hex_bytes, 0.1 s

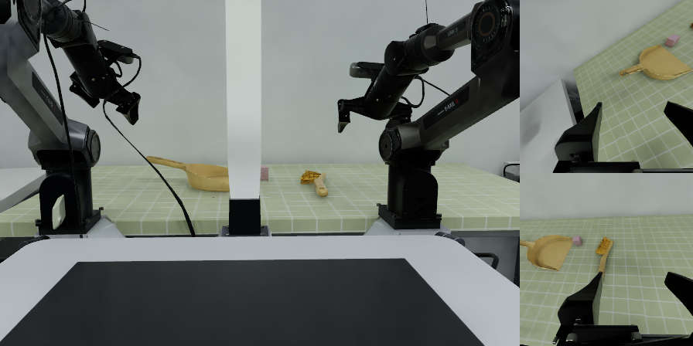R 230 86 979, -13 63 77, 99 7 11, 100. L -314 48 972, 6 67 74, 88 31 -36, 100. Camera 246, 0 19 98, 100 0 0

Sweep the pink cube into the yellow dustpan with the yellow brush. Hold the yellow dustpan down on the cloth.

8167AA87080573982E0008877E788B71E77F91F000
